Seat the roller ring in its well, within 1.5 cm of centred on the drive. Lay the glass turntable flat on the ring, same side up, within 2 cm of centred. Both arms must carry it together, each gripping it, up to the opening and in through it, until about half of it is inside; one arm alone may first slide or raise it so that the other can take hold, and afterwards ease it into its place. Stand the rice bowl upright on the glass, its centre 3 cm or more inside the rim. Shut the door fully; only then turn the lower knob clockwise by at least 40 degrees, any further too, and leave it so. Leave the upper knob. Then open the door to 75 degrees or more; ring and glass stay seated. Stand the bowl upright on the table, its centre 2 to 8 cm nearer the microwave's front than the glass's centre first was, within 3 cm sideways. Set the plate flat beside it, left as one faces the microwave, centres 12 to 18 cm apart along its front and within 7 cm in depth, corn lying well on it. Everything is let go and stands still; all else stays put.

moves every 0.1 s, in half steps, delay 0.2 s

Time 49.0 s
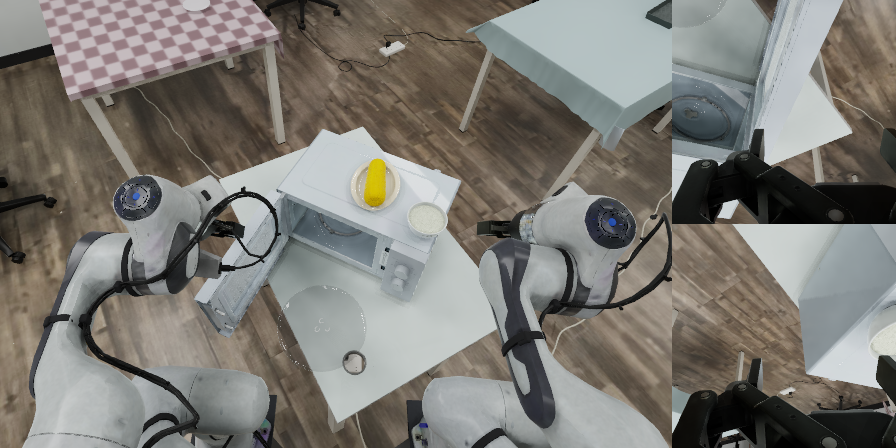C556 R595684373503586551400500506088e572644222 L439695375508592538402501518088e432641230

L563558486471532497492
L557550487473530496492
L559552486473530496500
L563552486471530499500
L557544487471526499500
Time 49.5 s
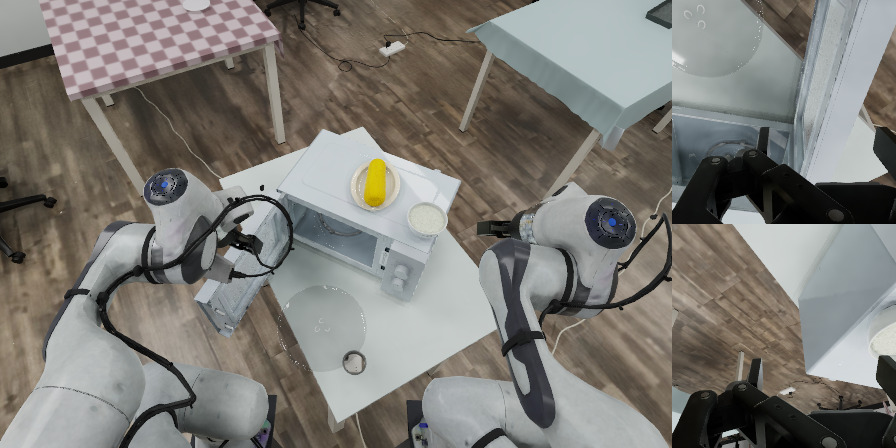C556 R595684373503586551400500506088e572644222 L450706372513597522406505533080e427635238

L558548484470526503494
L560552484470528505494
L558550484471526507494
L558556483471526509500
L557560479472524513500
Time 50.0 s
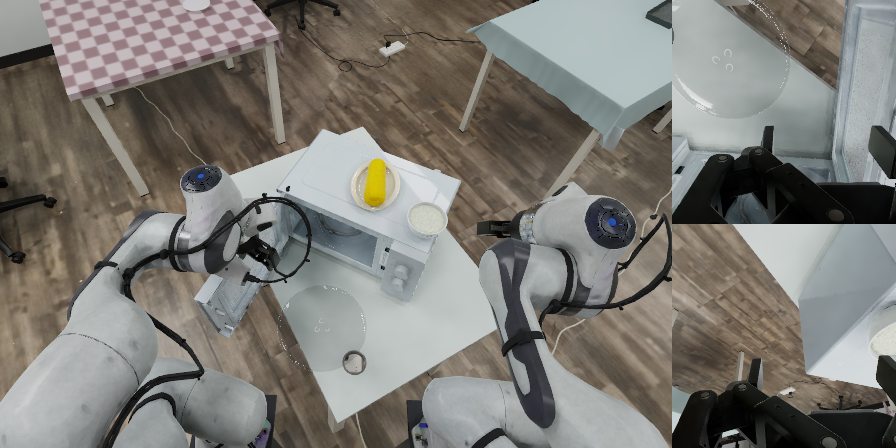C556 R595684373503586551400500506088e572644222 L459717368512599504412509546074e425627250

L557562479472524513500
L557564475472524515495
L556566471472522517495
L556566469473520519495
R476506516494500501500 L553566467477518520500
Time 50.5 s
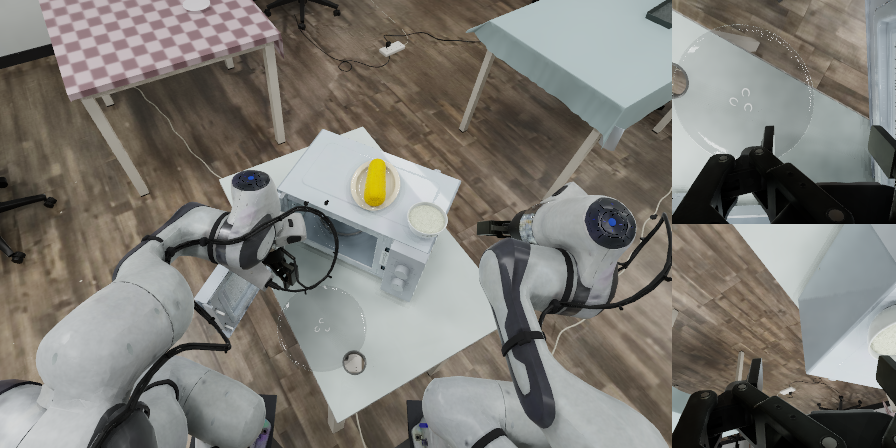C556 R595684373503586551400500506088e572643223 L468730362501599488418507557069e429620265

R453514534490498500500 L553564463480516524500
R431520550486498500500 L550564461482514525500
R439512548488500502500 L539546476487510520500
R434510555486502502500 L534546474491510522494
R430508558486502504500 L530546471494512523494
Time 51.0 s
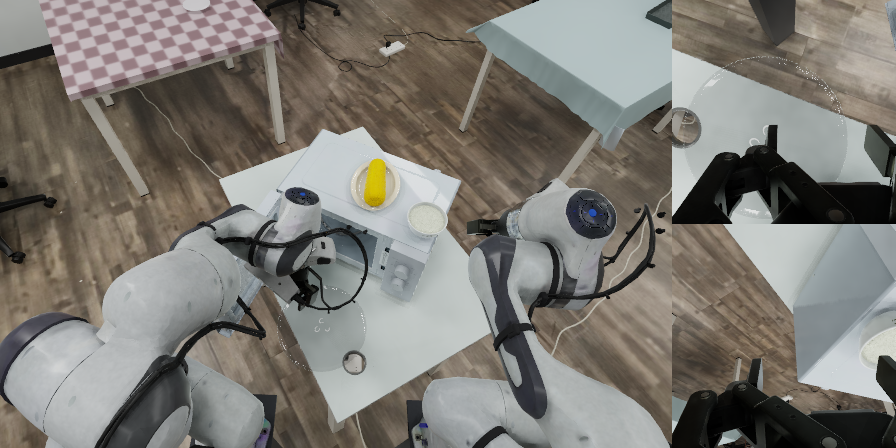C556 R588687376503589546400501504088e573639227 L477743353485596476425504566069e437617278

R419510562486502504500 L528552463497514529495
R434506553490502504500 L524542474498512525500
R431508552490504502500 L522544472502512526500
R427508552490504502500 L520546471504514526500
R416510554488504502500 L520550462507516529500
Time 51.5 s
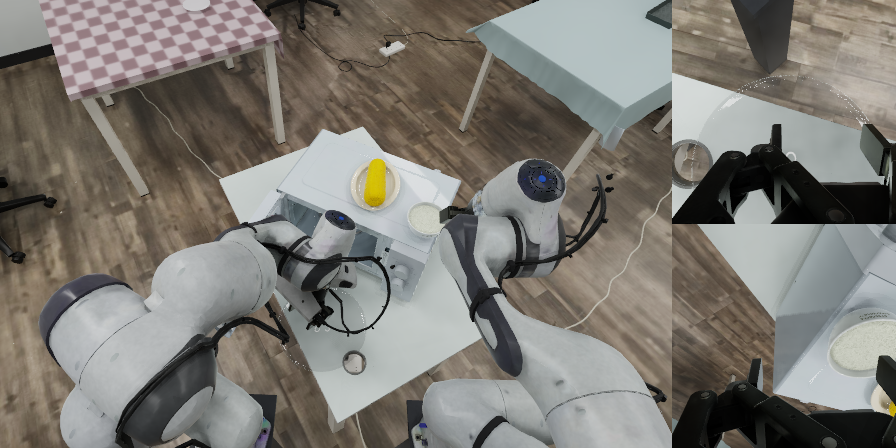C556 R577691384504592539400503504088e573630238 L482751345470592474430497571063e444616287

R428506546490504504500 L517540469506512523500
R426510546490504504500 L515540467510512523494
R422512545490504502500 L511538466512514522494
R410514547490504502500 L510540460516516526494
R425510538492504501500 L509534468513514520500
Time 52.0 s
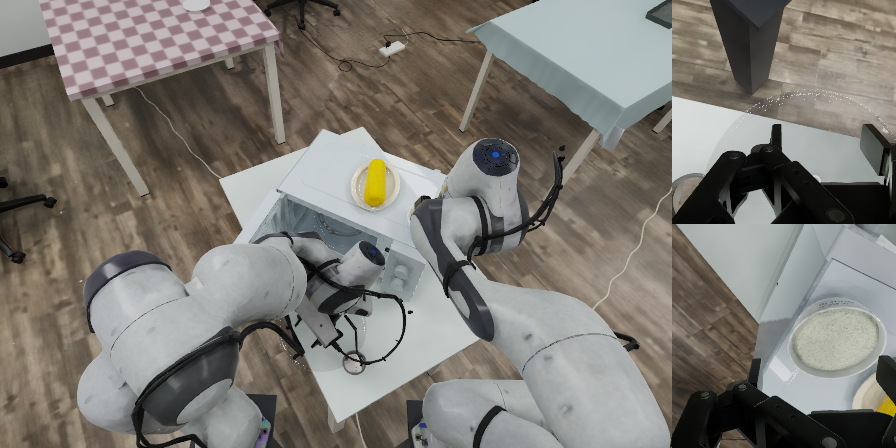C556 R564694391506594533400505504088e572623250 L484759337455587480438485577058e451617293

R423510537492506501492 L504534465515514518500
R421512537492506499492 L499534466519514517500
R413514536493508497492 L496534460523516519500
R430510530493506497500 L495528466519514515500
R430512530495508495500 L493528469520514513495
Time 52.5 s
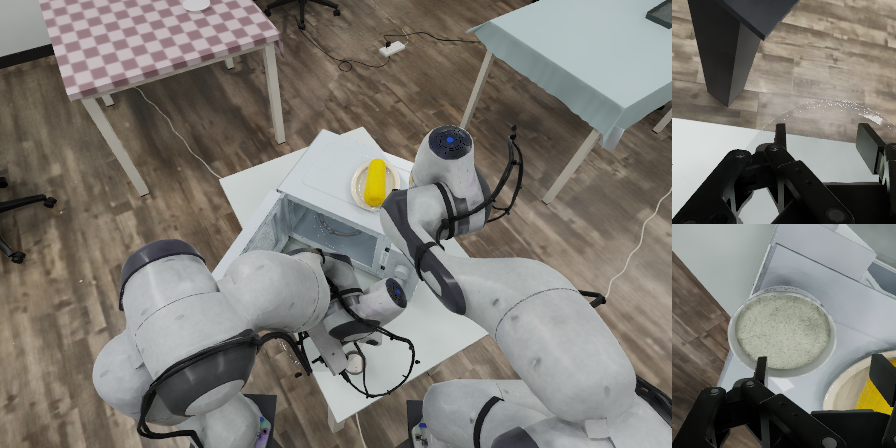C556 R550698396507596529400506505080e570619261 L486764329442581493447470580057e457618296

R432512529496508490500 L490526473522514513495
R424516529496510488500 L485526472526516512495
R441510524496508490500 L488522476522514509500
R439512524498508490500 L487520480524514508500
R439514526502508489500 L486518486525516506500
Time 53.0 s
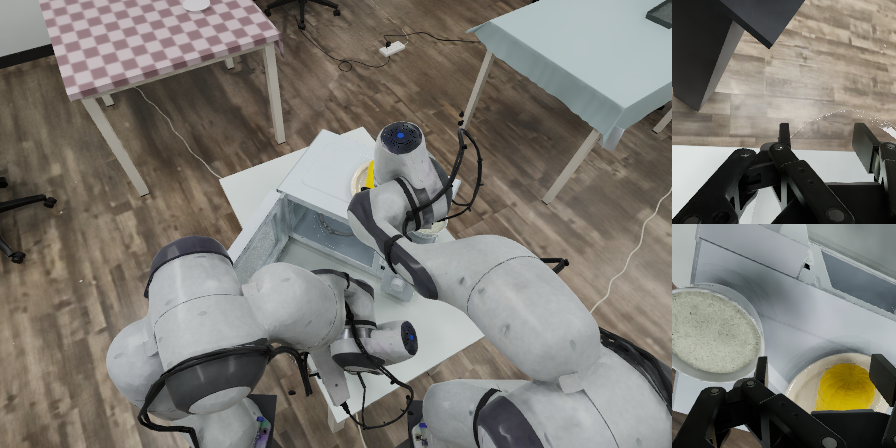C556 R534703399511596526401509508080e567617271 L485769322436576508458456579052e462619297

R429518524504510487500 L484518486530518507500
R442512519502508489500 L486516488523514506500
R438514518507510491495 L484514490523514504500
R436516516508510489495 L483510497527516504500
R427522514512512488495 L482508501531518503500
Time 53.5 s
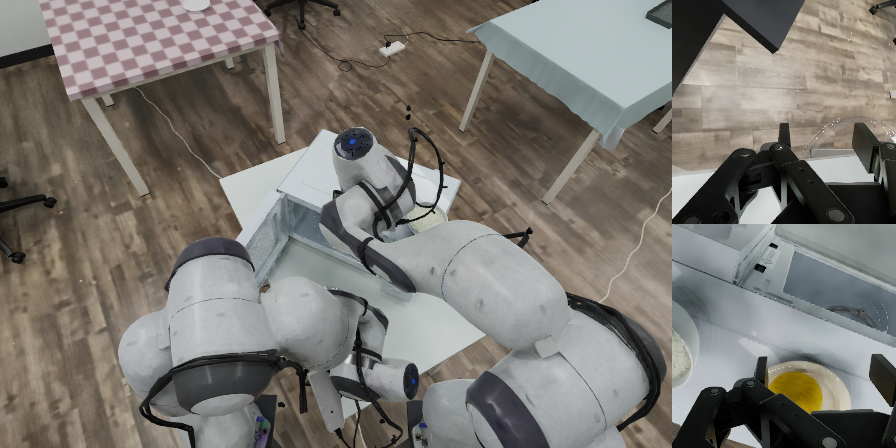C556 R521707401517595527402514511080e565617280 L483771318435572524466444575052e466620297

R441516512509510491500 L484504501525514504500
R441520510511508492500 L484502501527516502500
R441524510517510491500 L485500507531518501500
R438526508519510491500 L485498507532518499500
R431538501523510490500 L481494507536522498500
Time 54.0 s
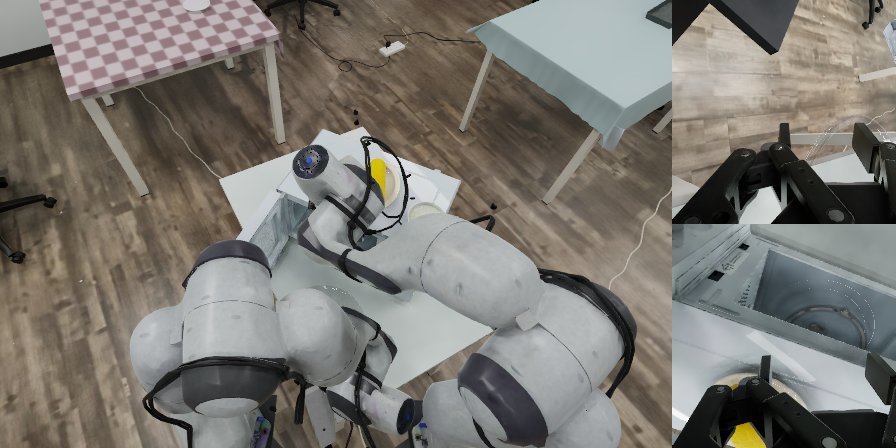C556 R509712401524591533403519516075e562617288 L481772318437566541473432568052e470622297

R429546501529510491500 L480492511540524496500
R448536502523508494500 L482492511532520497500
R456546505526506496500 L480488513534522495500
R466554514532506497500 L479482520539524494500
R476566516540504498500 L476474526545528489500
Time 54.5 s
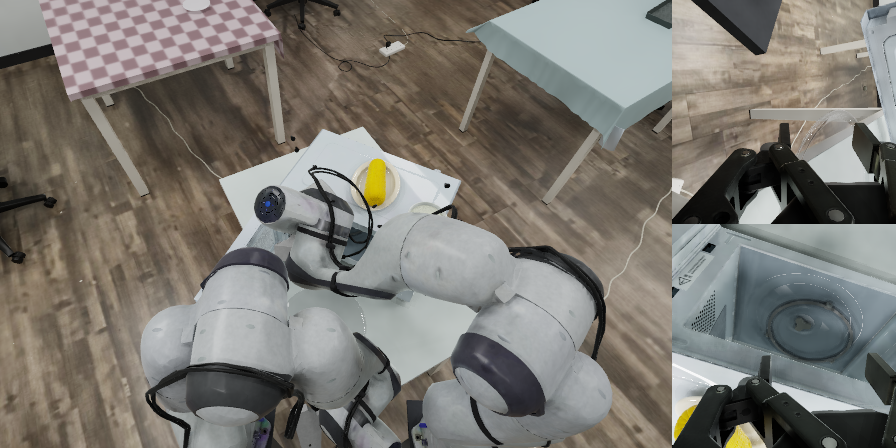C556 R497721399530584545405522523075e560618298 L478771318444557561479420556052e473623295

R486582512542502499500 L476470526544532487500
R500586510545500501500 L483478519533526491500
R512584512545498503500 L490486516519516495500
R525574514543496505500 L498494512510508496500
R529562514539496506500 L500496512506504497500
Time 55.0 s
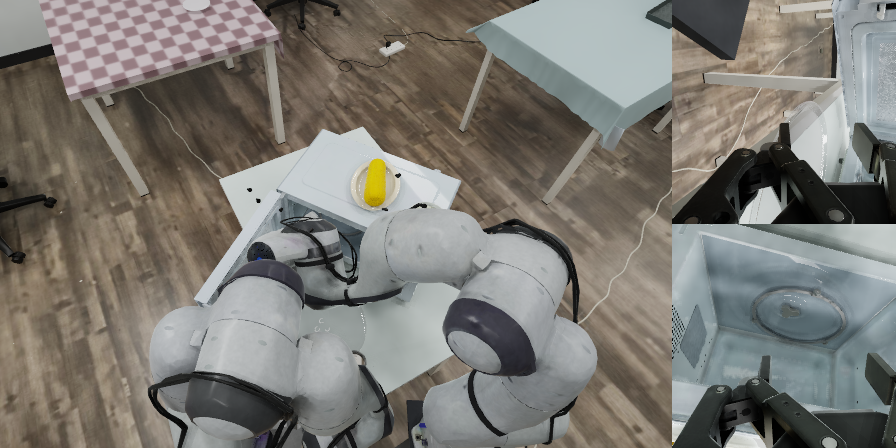C556 R495735402531568567405515529075e559622309 L475767321457544579481410540052e476624292

R530546511535496504500 L500498512506504497500
R519526507525496504500 L500498512506504497500
R515516506523496504500 L497500509
R515510506521496505500 L495500505
R517510505521496505500 L496502503
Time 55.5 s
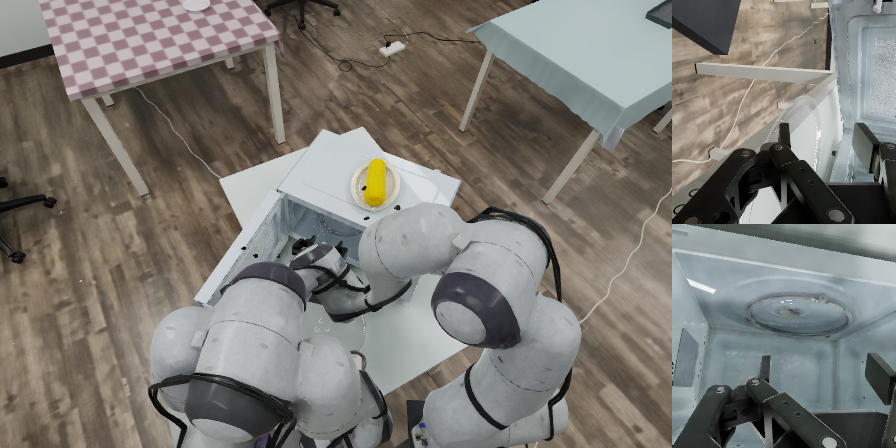C556 R500746404527555579404507528075e557625317 L475767322459543581481410538052e476624291

R517512503519496503500
R515510504517496503500
R512510502517496503500
R512510502517496503500
R511510502515496504500
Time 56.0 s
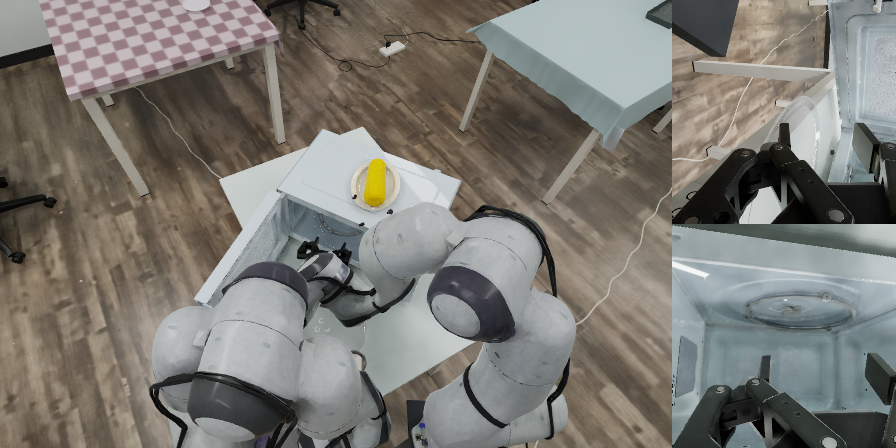C556 R502749405525548584404503527075e556626319 L475767322460542581481409538052e477624292

R508506501511496502500
R504500501509498503500
R502494502509498503500
R500492502507498503500
R500492500506498501500
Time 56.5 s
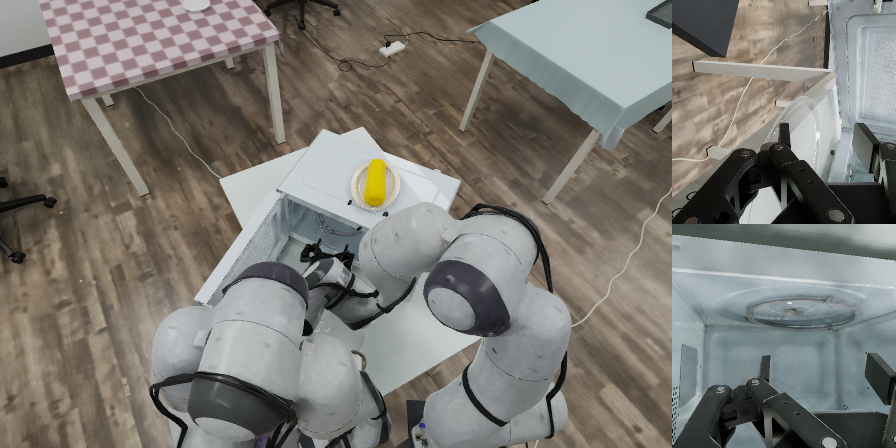C556 R504751405524545586403502526075e556627321 L475767322460542581481409538052e477624292

R502492500506498501500
R502494500
R504496499
R504496499
R502496500
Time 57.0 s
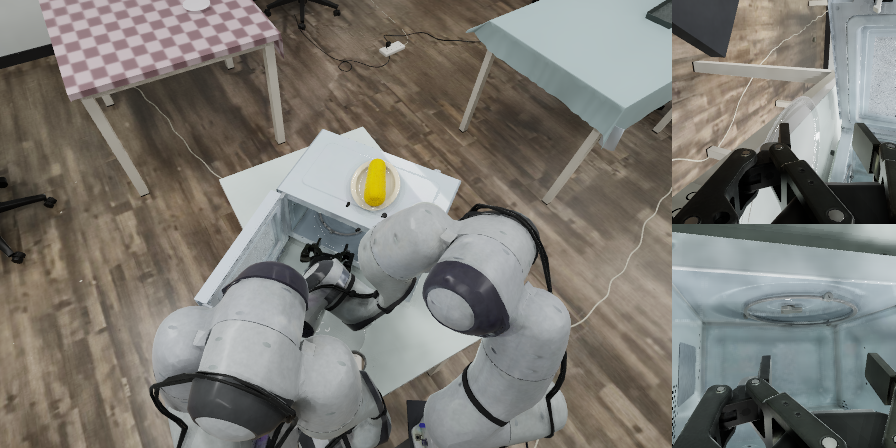C556 R503751405523543587403500525075e556627321 L475767322459542581481409537052e477624292

R502494500
R500494500
R500494500
R500494500
R500494500
R500496500
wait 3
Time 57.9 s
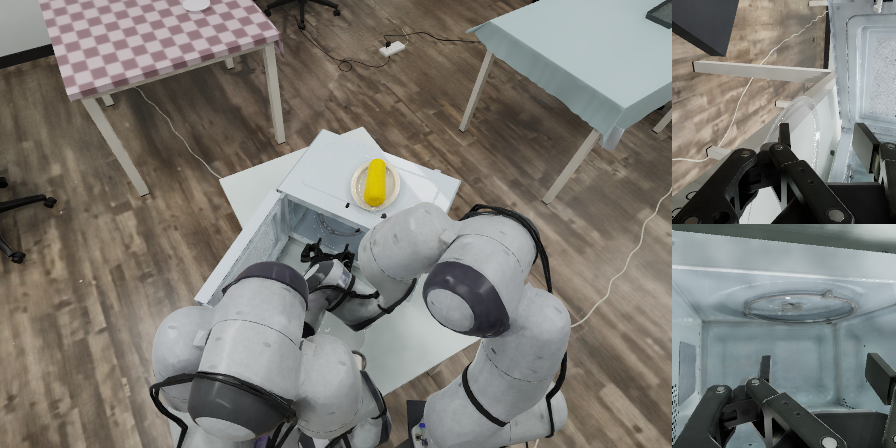C556 R503750406523542588403500525075e556627321 L475767322459542581481409537052e477624292

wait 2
R510512527500502500500 L498514500
R519522554500506500500 L498530502
R521528566498508500500 L496538503
R517540580498510502500 L494550499
R510552589496510503500 L495556495
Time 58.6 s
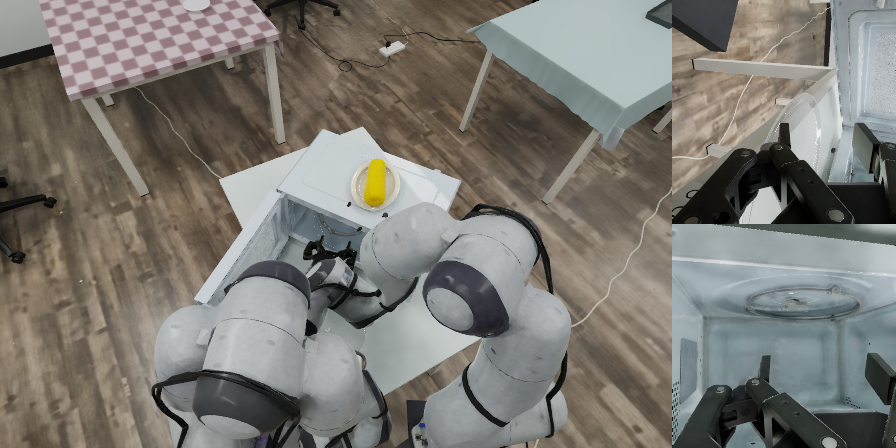C556 R507750410524540588404501526075e556628323 L475769324460542582481409537052e480626294

R506558586494510503500 L495552493
R509564592494510501500 L497548494
R509566596494510501500 L499544496
R510560588494510499500 L502536498
R512564587494510499500 L505526503
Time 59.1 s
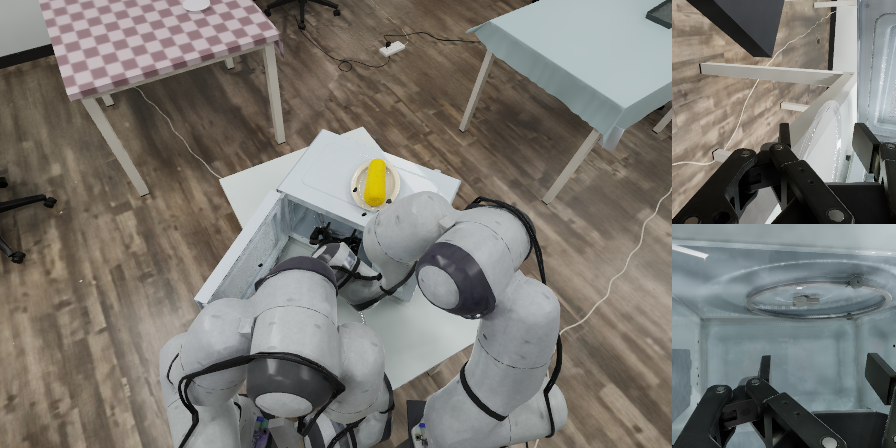C556 R510753422528540587405499531075e556632329 L474777324459543580481410538052e489633299

R514566585494508499500 L506516509
R512570573494506499500 L507508515
R512576561493506497500 L507500519
R509578545493504497500 L507498521
R506578538493502497500 L505496521
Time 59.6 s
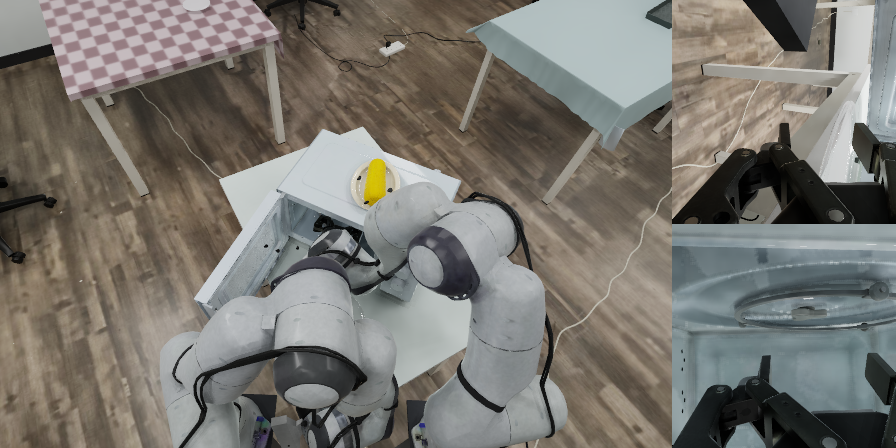C556 R514761436532540586406498535075e556641339 L475782327458542580481409538052e495638302

R504564528493502497500e510554551 L506496523
R504552522e513546542 L506496523
R502540514 L505496515
R503532508 L503496508
R507526495 L502496502
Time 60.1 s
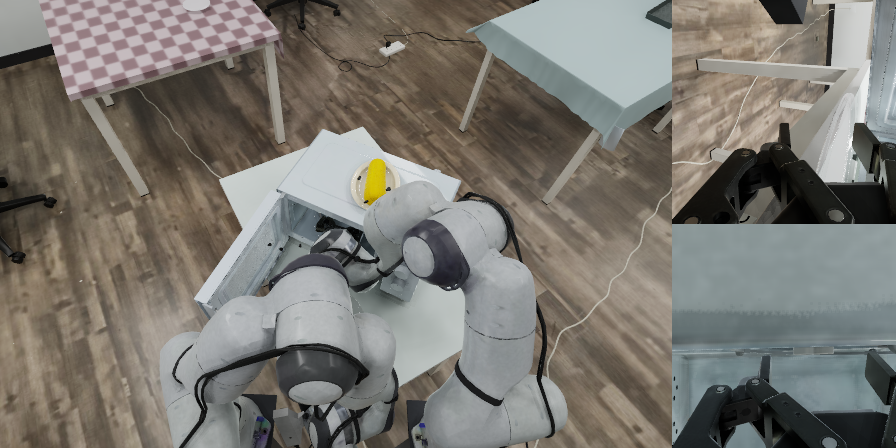C556 R515768439532541585407499536075e556646344 L476782331459542581481409537052e495638303

R512524484 L502494500
R516524473 L502494500
R523524464 L502494500
R524520458 L502494500
R526514457 L502494500
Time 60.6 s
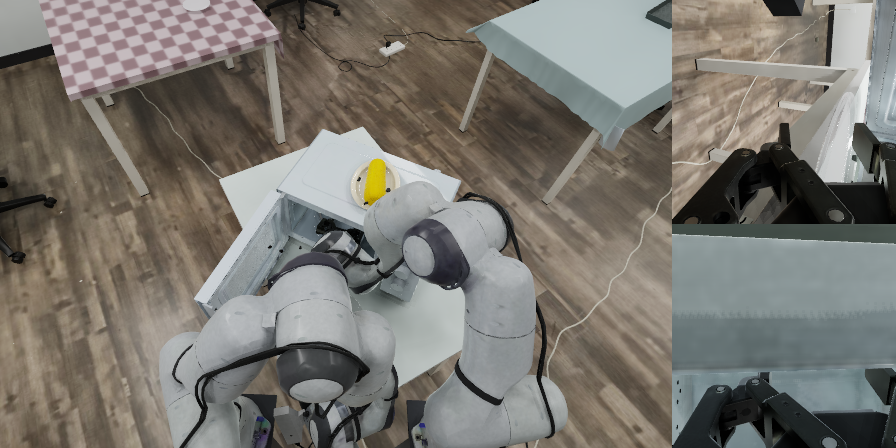C556 R515769436533541585407501536075e556646344 L476782331459542581480409537052e495638304

R527508455 L502494498
R527508453 L502494498
R529508453e530488499 L502496498e491494508
R527508455e531490501 L500494500e491494508
R521508468 L498494500
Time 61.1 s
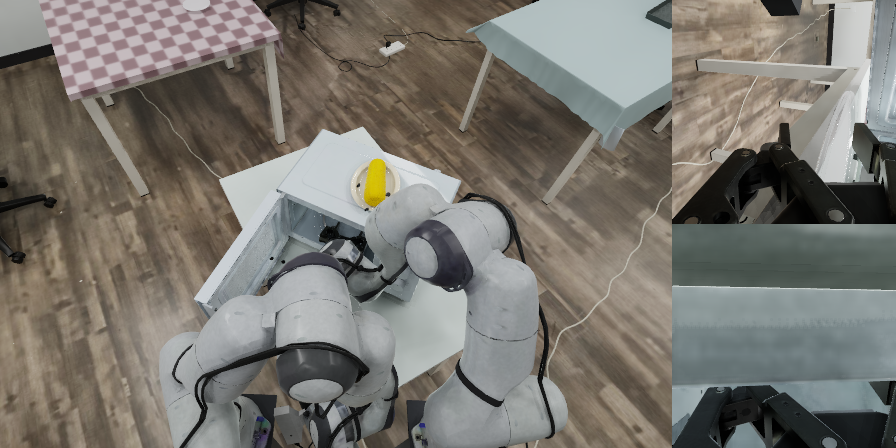C556 R518770430533541585407501536075e557644343 L476782331459542581481409538052e494638304

R517508481 L497494505
R513506490 L497496505
R511506492 L498496502
R507478493
R505450493
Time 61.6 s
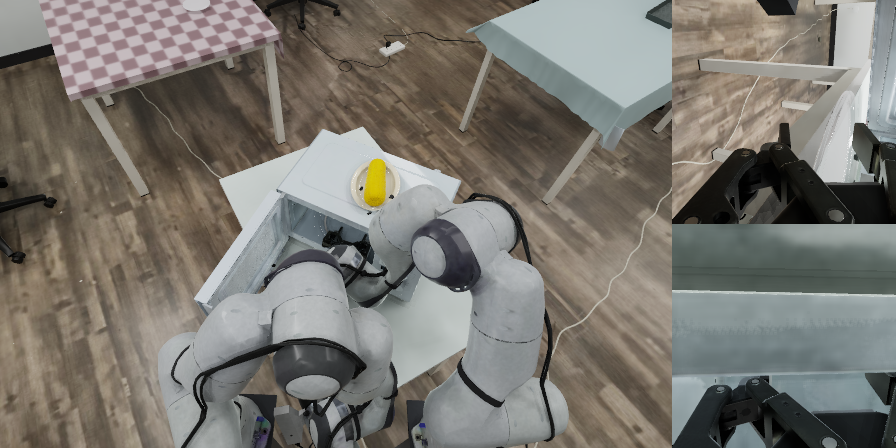C556 R520769426533541585407501536075e559642341 L476782331459543581481410538052e493637305

R492434475498498502500
R480432455496496501500
R486452450492496499500
R480464438492496499500
R475474433491494497500e510468460
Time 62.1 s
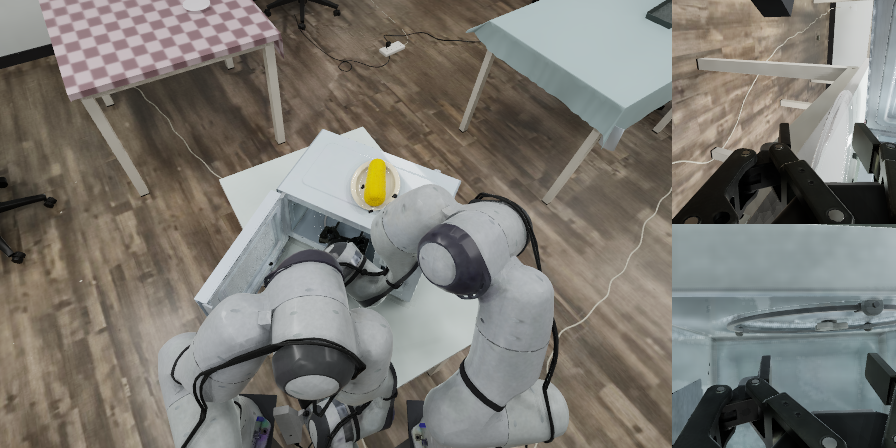C556 R515759424529539587405498533075e559637336 L476781331459542581481409538052e493637305

R473478431491494497500
R481486444491498497500
R489486455491500497500
R492488463493500497500
R492488465493500497500
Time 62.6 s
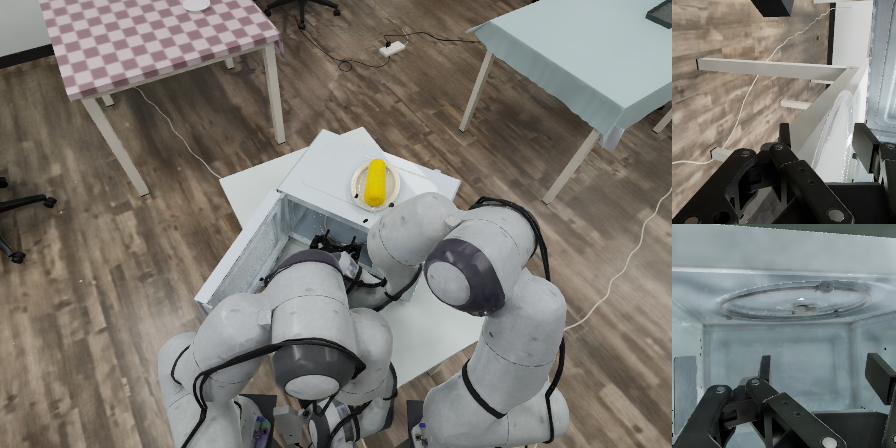C556 R509754413524540589404498527075e559631329 L476781331459542581481409538052e493637305

R493490467493500497500
R493490471493502497500
R494492475493502497500
R495492479493502497500
R495494479493502497500
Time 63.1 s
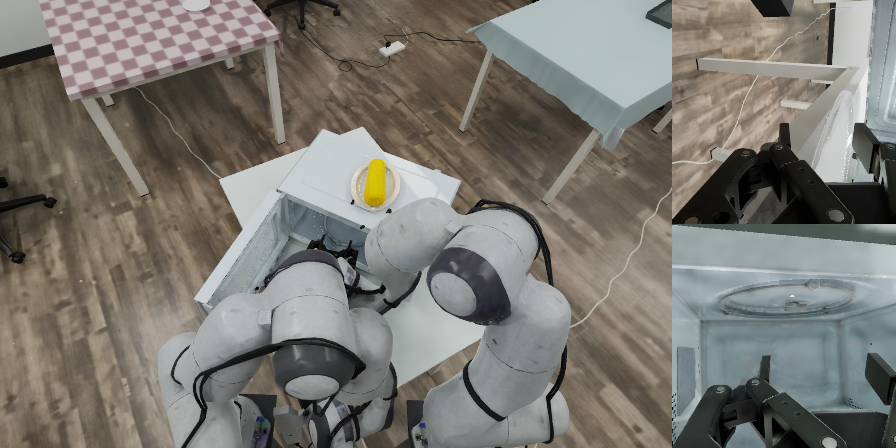C556 R506751409522540589403498524075e558629325 L476781331459542581481409538052e493637305

R495494479493502497500
R495496479493502497500
R497496484493502497500
R500498488494504499500
R502500489494504499500
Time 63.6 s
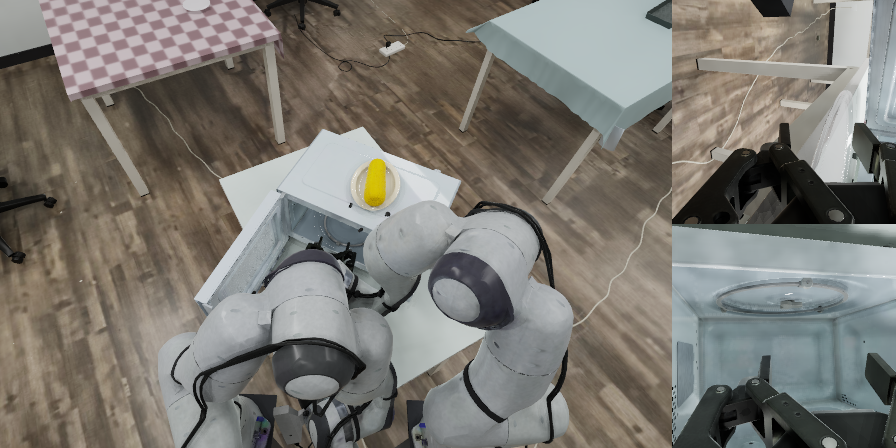C556 R504750406521540589403499523075e558628324 L476781331459542581481409538052e493637305

R503500491492504499500
R503502491492504499500
R501500492494504499500
R501498494494502499500
hold
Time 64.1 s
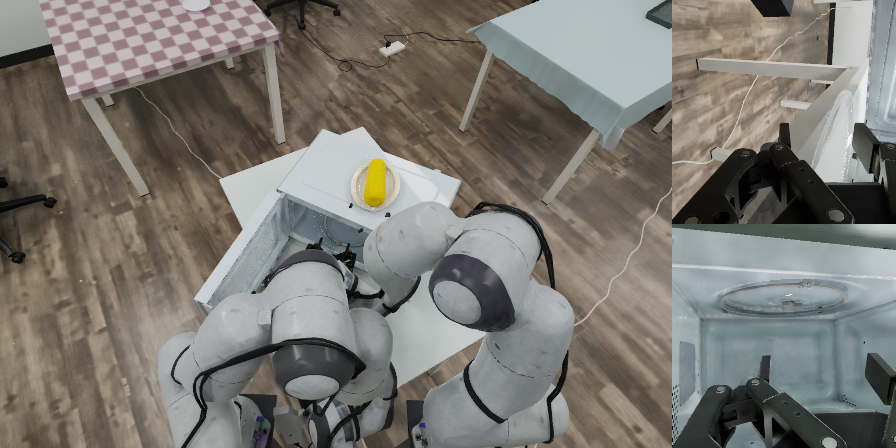C556 R504750405522541589403499524075e558628323 L476781331459542581481409538052e493637305

hold
R503502504
R503504504
R500504500
R498504500
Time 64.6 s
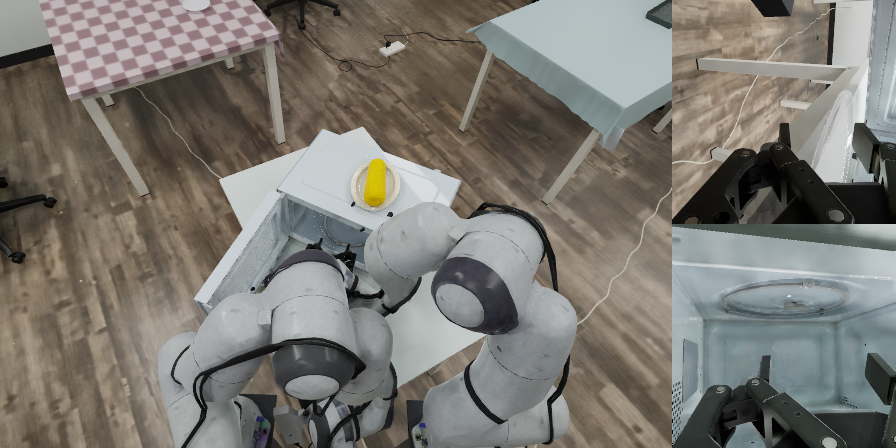C556 R505750405522543588403500524075e559627322 L476781331459542581481409538052e493637305

R498504500
R498504500
hold
hold
hold
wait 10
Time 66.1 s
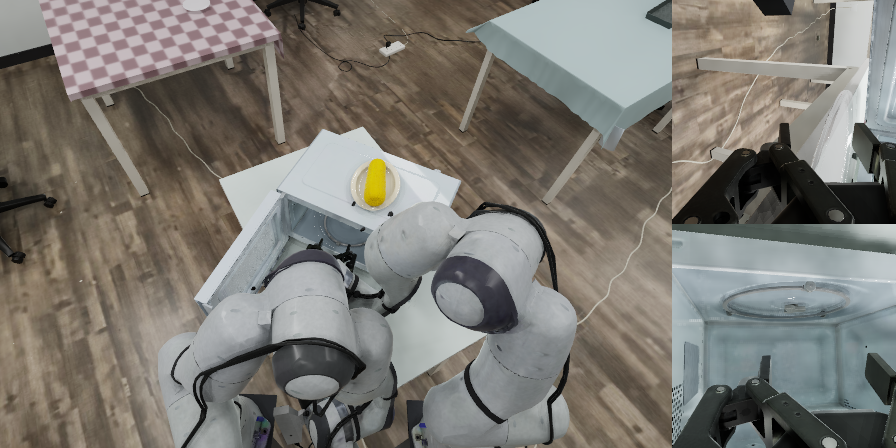C556 R505751405522543587403500524075e559628323 L476781331459542581481409538052e493637305

hold
R503510530502504500500
R507522558502508500500
R511528569502510500500
R511542583500510500500
R510548589500510498500
R507544584500510498500
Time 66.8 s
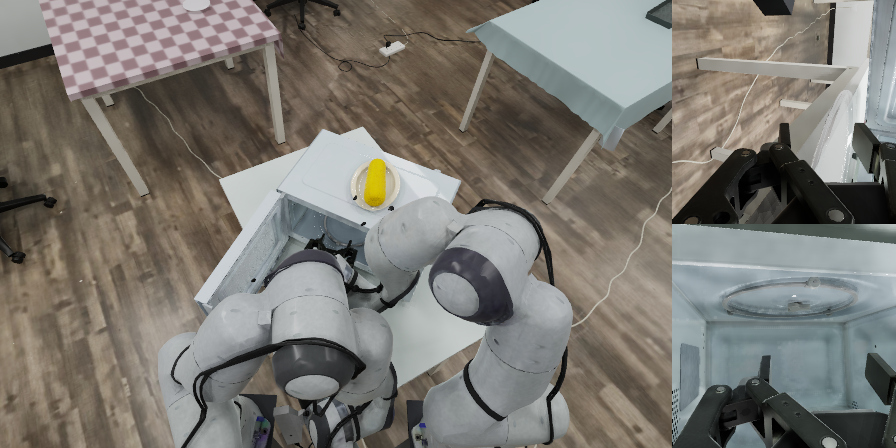C556 R507752412526543587404500529075e559631328 L476781331459542581481409538052e493637305

R508546586502510498500
R508546588502510500500
R503536570502506498500
R502538561
R501540555504502497500
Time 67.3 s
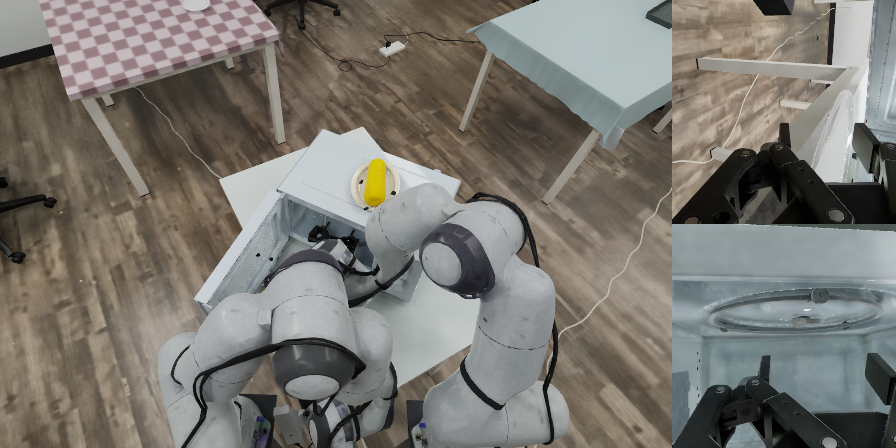C556 R510760426533544583407500537075e560640340 L476781331459542581481409538052e493637305

R501542544
R502544536
R498542527
R497536521506498497500
R494522515506498497500
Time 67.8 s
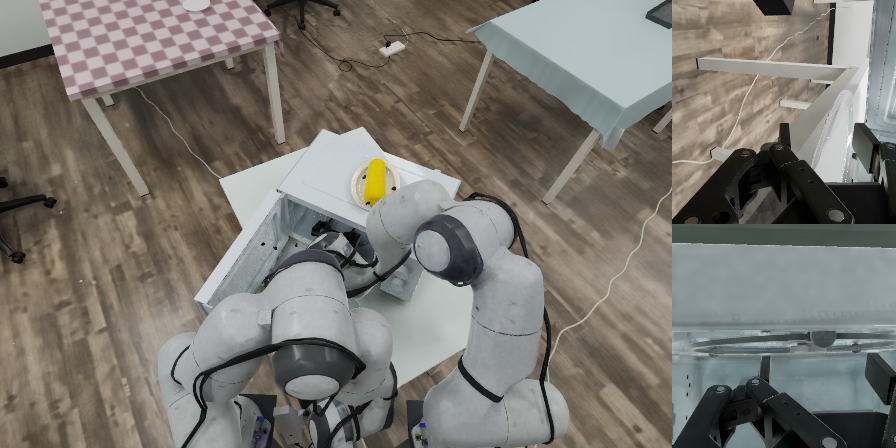C556 R512768433535545582408500539075e560647346 L476781331459542581481409538052e493637305

R492508511506498499500
R485508507
R479508507
R471508509
R465506510
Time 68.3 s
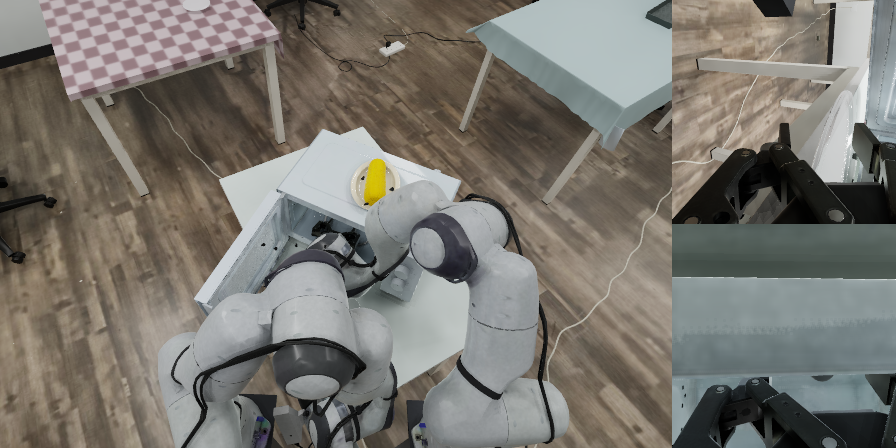C556 R512770435535544583408500539075e559650348 L476781331459542581481409538052e493637305

R469506509
R475508506
R485508505
R490508502
R494492501
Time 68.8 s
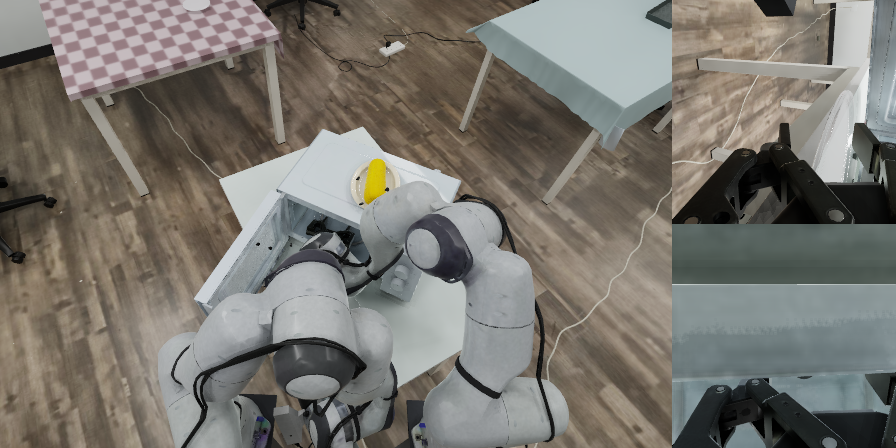C556 R507770436534543583408499539075e557651349 L476782331459542581481409538052e494638305

R496476501
R499452492502498498500
R501428480502496498500
R500422451500494498500
R503424420500490498500
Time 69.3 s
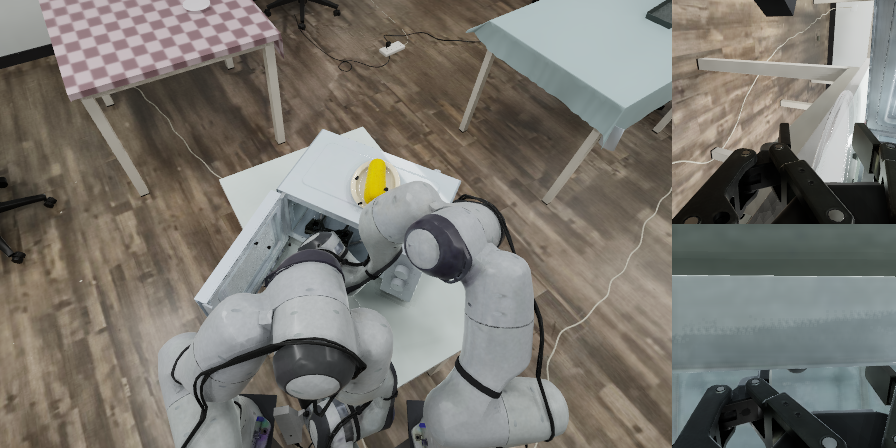C556 R506767437534542584407499538075e557650348 L476782331459542581481409538052e494638305

R510438411498490498500
R516446400500490498500
R520452398500490498500
R521456401500490500500
R522462423500494502500
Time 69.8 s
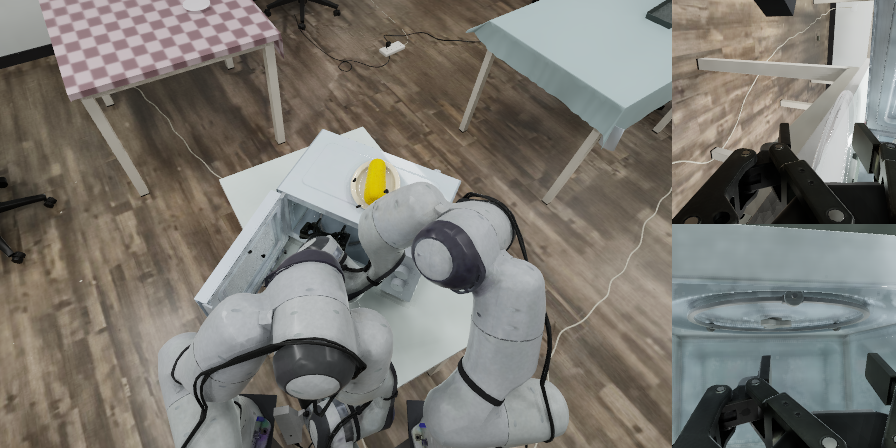C556 R502758425529542586405501532075e557641340 L476781331459542581481409538052e494638305

R522464434500496502500
R521468442501496504500
R520470446
R520472450501498504500
R519472456
